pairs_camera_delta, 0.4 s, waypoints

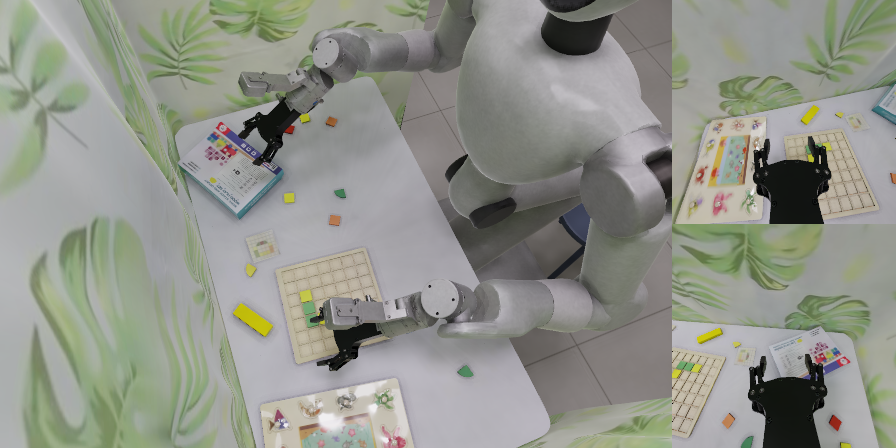R -182 -169 955, -72 58 38, -47 -81 35, 71. L -26 212 796, -79 37 49, -18 -90 40, 71. Camera 985, 0 -42 -91

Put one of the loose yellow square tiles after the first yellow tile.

R: position x=+11 y=-16 z=+20 rotation rx=+6.7 ry=-1.1 rz=-9.7 grip=-36 | L: position x=+15 y=+18 z=-22
